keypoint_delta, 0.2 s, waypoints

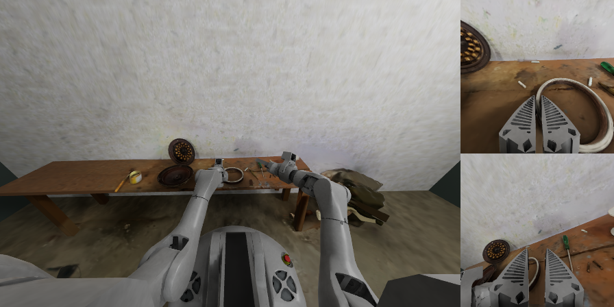R 181 435 647, -39 28 88, 83 53 21, 45. L -67 576 697, 0 61 79, 100 0 0, 13. Base. Camera 594, 0 50 86, 100 1 0

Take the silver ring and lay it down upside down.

R498501501492493496496502499 L500494499486499501512499501 B500500500
